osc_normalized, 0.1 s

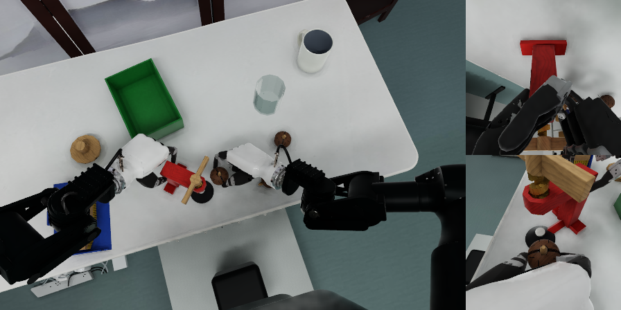R 354 -25 51, -15 75 -65, 98 20 1, 42, tips -18 134 187, -13 186 188, -25 143 149, -46 147 143, -68 151 138. L 387 86 98, -32 -37 -87, 76 -65 0, 36, tips 44 114 189, 44 187 193, 49 130 148, 69 135 140, 89 138 129. Camera 191 -17 810, 26 -7 -96, -26 -96 0

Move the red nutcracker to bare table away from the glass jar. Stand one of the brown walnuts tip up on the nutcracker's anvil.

[-0.004, 0.003, 0.002, 0.004, -0.011, 0.009, 0.48, 0.000, 0.000, 0.000, 0.000, 0.000, 0.000, 0.000, 0.000, 0.000, 0.000, 0.000, 0.000, 0.000, 0.000, 0.000, 0.000, 0.000, 0.000, 0.000, 0.000, 0.000, 0.64, 0.000, 0.000, 0.000, 0.000, 0.000, 0.000, 0.000, 0.000, 0.000, 0.000, 0.000, 0.000, 0.000, 0.000, 0.000]
